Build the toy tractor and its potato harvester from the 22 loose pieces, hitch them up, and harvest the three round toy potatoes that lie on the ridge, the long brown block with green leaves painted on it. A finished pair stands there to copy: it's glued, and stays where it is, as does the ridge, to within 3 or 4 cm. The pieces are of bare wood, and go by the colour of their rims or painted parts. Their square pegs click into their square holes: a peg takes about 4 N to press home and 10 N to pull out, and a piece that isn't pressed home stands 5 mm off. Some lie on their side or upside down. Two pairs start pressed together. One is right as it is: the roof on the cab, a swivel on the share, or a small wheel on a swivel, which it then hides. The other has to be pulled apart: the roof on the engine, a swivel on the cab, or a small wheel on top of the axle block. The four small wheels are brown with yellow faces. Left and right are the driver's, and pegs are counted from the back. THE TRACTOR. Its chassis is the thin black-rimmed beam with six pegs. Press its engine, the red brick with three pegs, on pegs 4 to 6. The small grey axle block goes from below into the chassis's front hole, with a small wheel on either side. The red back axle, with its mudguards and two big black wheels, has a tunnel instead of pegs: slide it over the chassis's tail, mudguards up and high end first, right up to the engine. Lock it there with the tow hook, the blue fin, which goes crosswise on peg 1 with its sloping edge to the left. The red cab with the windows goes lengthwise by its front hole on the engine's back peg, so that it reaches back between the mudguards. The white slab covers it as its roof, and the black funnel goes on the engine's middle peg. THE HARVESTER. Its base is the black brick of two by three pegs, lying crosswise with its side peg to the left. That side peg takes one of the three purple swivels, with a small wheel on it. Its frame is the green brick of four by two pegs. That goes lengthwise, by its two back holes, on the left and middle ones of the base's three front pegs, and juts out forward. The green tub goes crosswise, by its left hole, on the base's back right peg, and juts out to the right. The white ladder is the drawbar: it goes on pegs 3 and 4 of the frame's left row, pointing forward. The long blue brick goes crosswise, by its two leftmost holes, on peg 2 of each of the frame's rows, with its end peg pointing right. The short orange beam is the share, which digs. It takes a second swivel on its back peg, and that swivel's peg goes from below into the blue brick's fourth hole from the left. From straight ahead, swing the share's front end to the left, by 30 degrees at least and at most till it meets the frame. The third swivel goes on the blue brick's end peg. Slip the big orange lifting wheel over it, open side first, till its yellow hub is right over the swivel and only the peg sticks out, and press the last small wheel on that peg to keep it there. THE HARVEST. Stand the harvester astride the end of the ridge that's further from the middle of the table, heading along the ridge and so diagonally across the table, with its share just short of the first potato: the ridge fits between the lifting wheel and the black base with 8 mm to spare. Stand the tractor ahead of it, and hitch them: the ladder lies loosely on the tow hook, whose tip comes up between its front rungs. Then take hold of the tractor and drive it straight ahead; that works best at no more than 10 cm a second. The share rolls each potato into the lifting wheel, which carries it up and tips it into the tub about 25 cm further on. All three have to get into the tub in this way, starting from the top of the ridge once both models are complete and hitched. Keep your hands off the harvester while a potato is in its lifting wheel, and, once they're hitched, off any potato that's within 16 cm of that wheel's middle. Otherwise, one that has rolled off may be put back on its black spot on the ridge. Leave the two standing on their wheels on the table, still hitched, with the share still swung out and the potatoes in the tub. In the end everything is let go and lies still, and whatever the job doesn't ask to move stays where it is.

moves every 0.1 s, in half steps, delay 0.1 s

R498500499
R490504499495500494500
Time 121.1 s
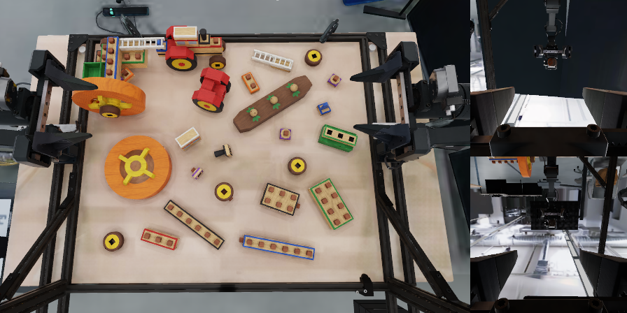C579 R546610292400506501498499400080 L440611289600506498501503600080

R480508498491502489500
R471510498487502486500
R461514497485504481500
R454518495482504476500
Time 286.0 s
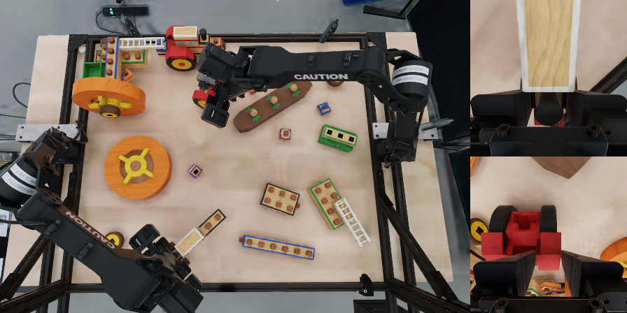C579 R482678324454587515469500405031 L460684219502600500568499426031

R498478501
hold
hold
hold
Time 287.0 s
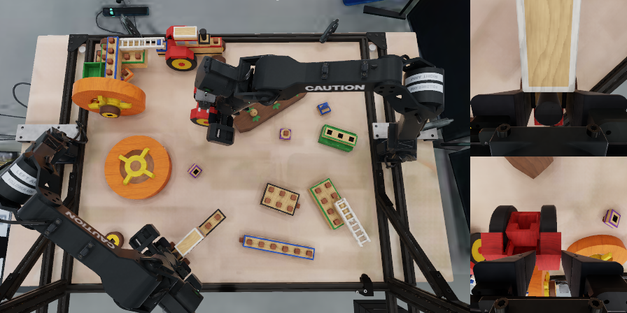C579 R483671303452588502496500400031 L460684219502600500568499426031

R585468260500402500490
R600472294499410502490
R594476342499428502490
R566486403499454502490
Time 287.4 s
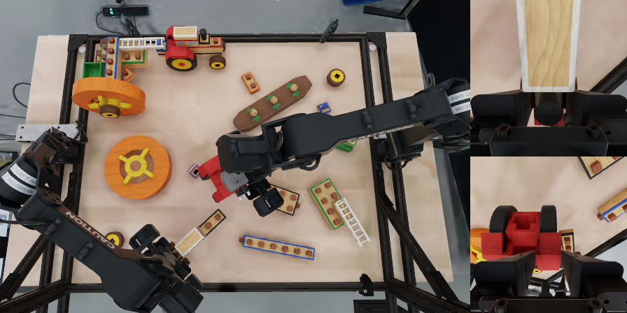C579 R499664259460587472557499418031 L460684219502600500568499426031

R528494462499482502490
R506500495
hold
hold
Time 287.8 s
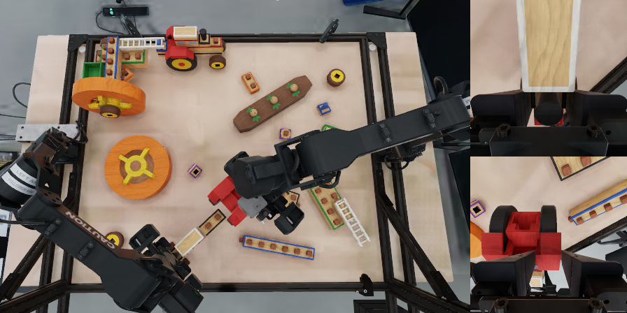C579 R505663251464587466567500426031 L460684219502600500568499426031

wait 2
R498510499
R497522497
R497528497
R497526497
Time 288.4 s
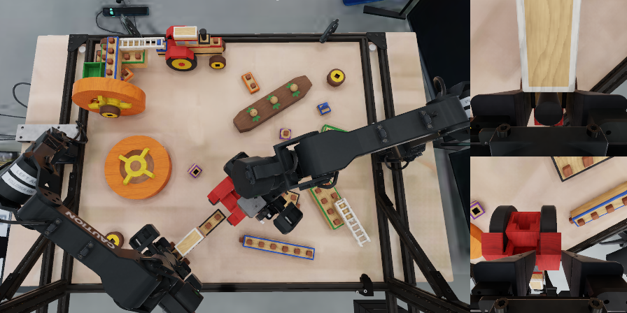C579 R505665251463587466567500426031 L460684219502600500568499426031

R499522498
R498520499
R499518498
R499518498
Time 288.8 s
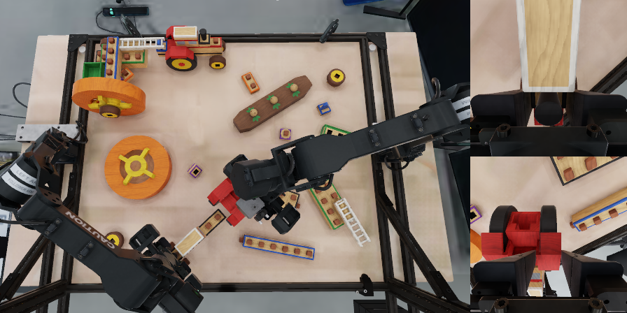C579 R504669251463587466567500426031 L460684219502600500568499426031

R499516498
R499514498
R500510500
R500510500
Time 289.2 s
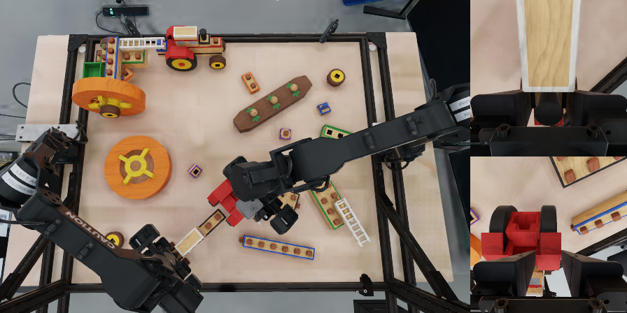C579 R504672250463587466567500426031 L460684219502600500568499426031

R500512500
R498512499
R501512498
R499510498
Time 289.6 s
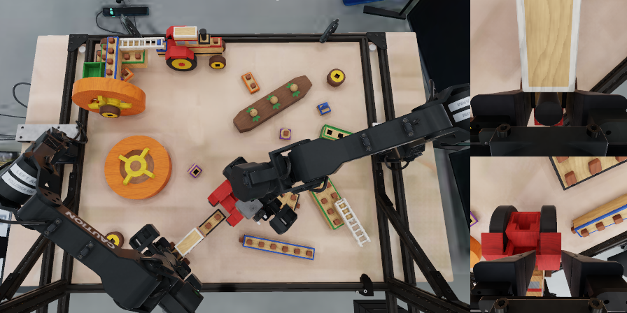C579 R504674250463587466567500426031 L460684219502600500568499426031

R501512498
R498510499
R500510500
R498510499
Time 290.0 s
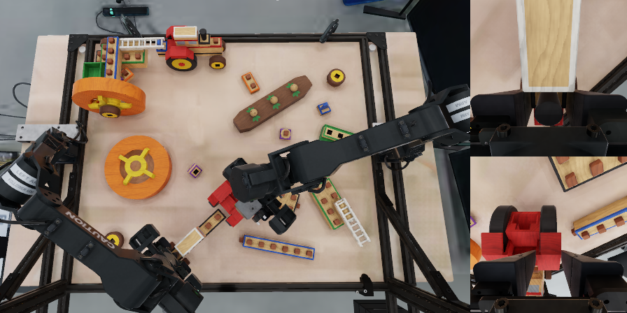C579 R504676250463587466567500426031 L460684219502600500568499426031

R501512498
R501510498
R501506498
hold
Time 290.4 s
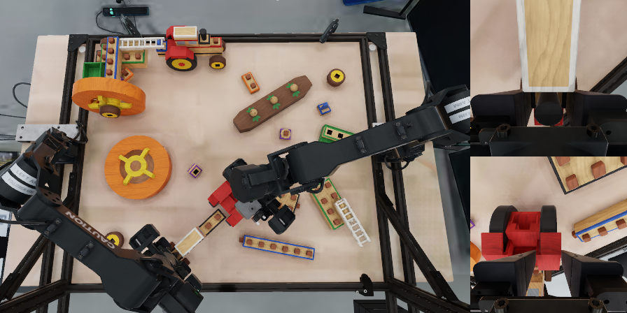C579 R504678250463587466567500426031 L460684219502600500568499426031

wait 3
R499500496
R497498495
R496496493498502499490
R498496493
R498496491
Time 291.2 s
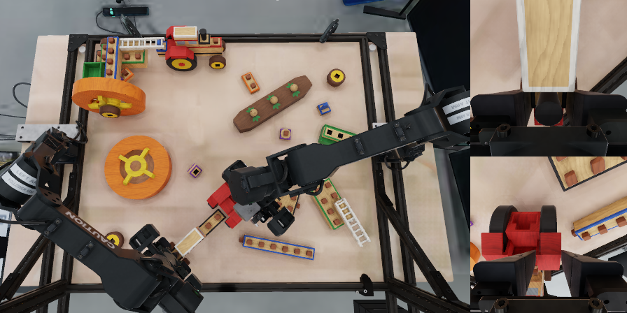C579 R503677249463587466567499426031 L460684219502600500568499426031

R498496493498502499490
R495498494
R493500494
R493498494
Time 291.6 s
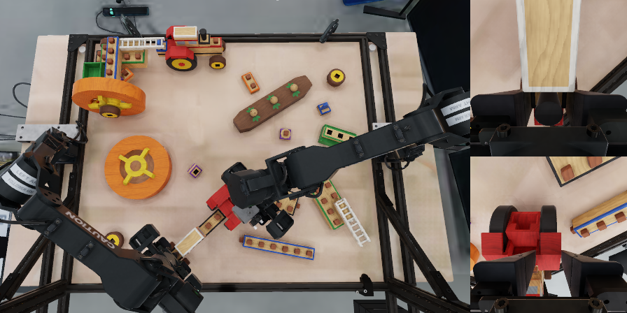C579 R503677247463586466566498425031 L460684219502600500568499426031

R495500494
R495498496
R497498497
R501498498
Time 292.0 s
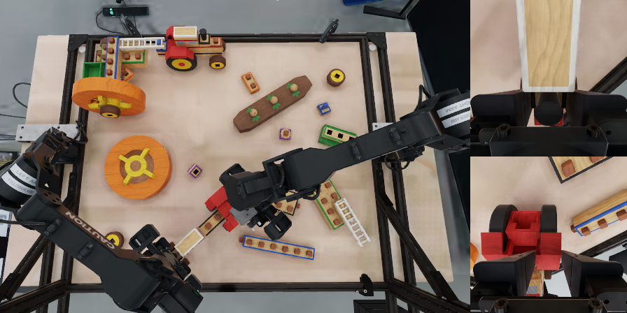C579 R502677247464587466566498425031 L460684219502600500567499426031

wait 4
R497500497
R493498496497500503490
R492498493
R492502493497500503490
R492500491
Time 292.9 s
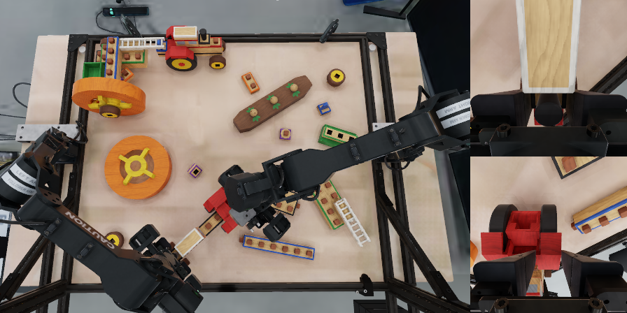C579 R501677246462586465566498425031 L460684219502600500567499426031

R493502494498500501490
R493502494497500503490
R493504494
R495504496
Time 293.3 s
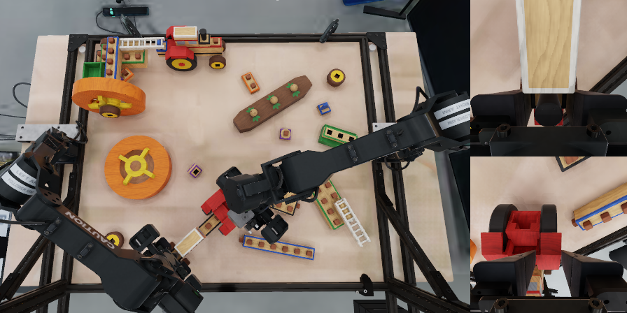C579 R499677244461584463566498425031 L460684219502600500567499426031

R495500494
R493500494
R493500494
R493500494
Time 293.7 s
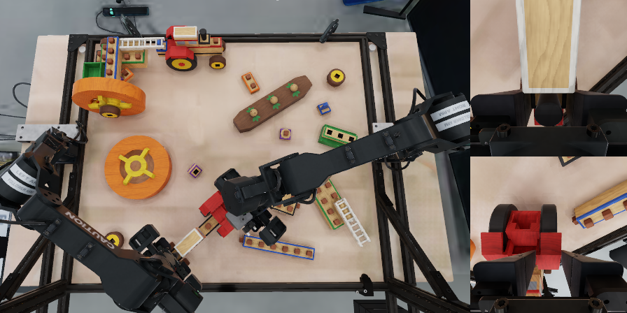C579 R498677243460584463566498425031 L460684219502600500567499426031

R493500494
R493500494
R494500492
R492500493
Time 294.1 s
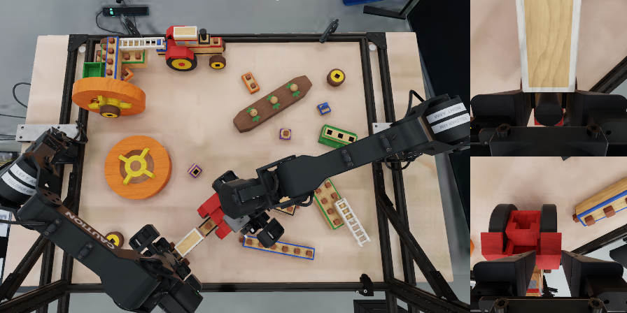C579 R497677242460584463566498425031 L460684219502600500567499426031

R492502493
R493500494
R493502494
R493500496
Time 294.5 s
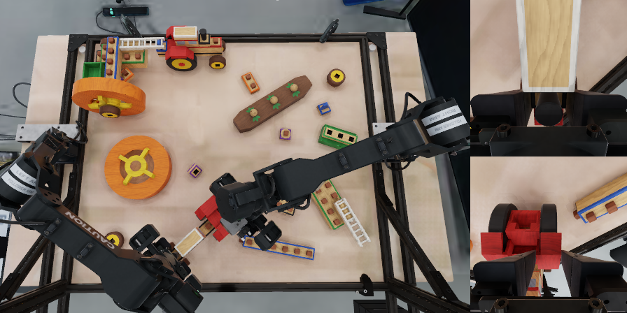C579 R495677241460584463566498425031 L460684219502600500567499426031

R493500494
R493500494
R492500491
R492500491
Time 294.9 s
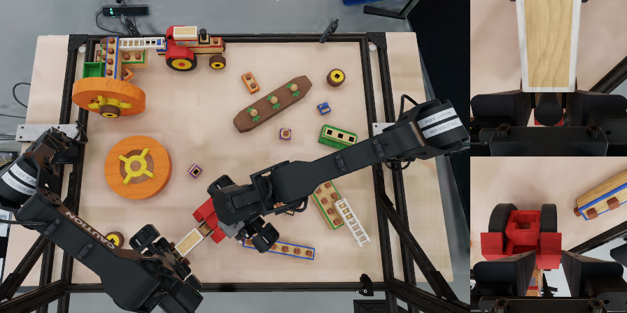C579 R494677239460584463566498425031 L460684219502600500567499426031

R493500494
R493500496
R493502494
R493502494
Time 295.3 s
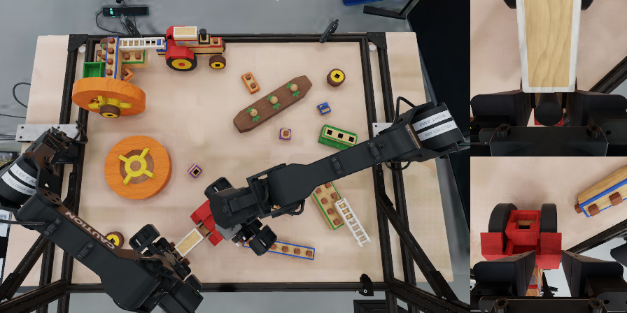C579 R493677238460584463566498425031 L460684219502600500567499426031

R493502494
R493500494
R493500494
R494500492
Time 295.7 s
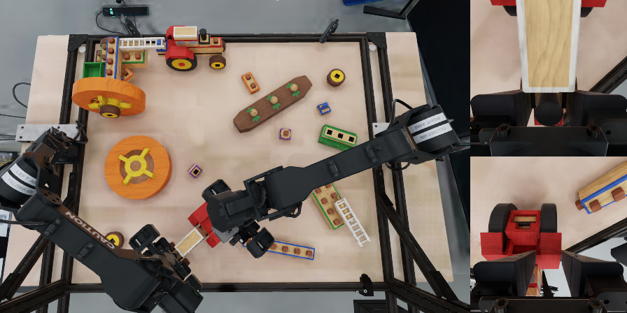C579 R491677237460584463566498425031 L460684219502600500567499426031

R494500492
R492500493
R493502494
R493500494
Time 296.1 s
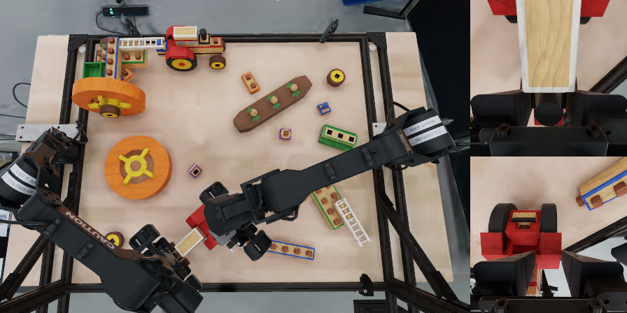C579 R490677236460584463566498425031 L460684219502600500567499426031

R495502494
R493500494
R493500494
R493502494
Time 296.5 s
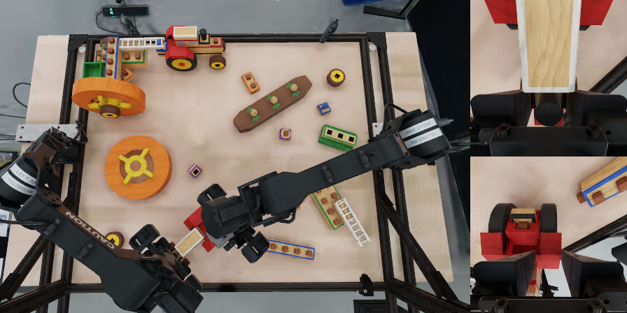C579 R489677234460584463566498425031 L460684219502600500567499426031

R493500494
R493502494
R492500493
R493500494
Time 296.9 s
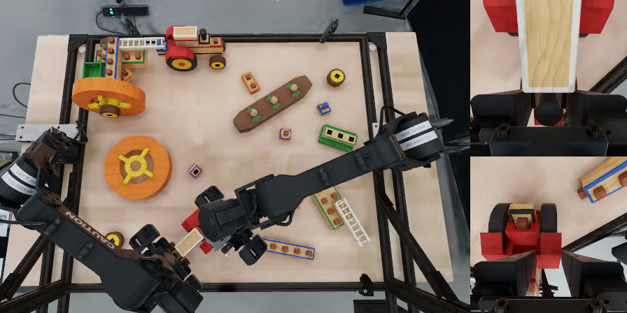C579 R487677233460584463566498425031 L460684219502600500567499426031

R493502494
R493500494
R493500494
R492500493
